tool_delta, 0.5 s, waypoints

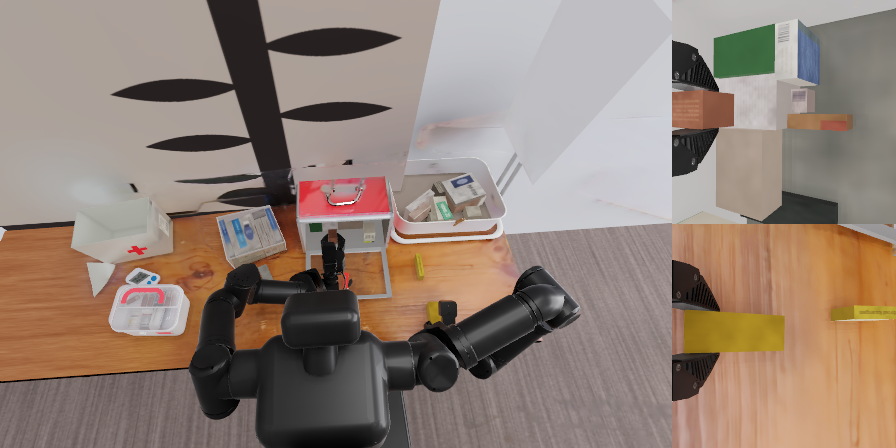R 314 1322 365, -1 87 50, 100 0 1, 38. L -44 1300 702, -4 43 90, 100 0 5, 34. Camera 1357, -2 86 51, 100 2 0

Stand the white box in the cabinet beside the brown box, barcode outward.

R500500500500500500494 L496503501501500500511
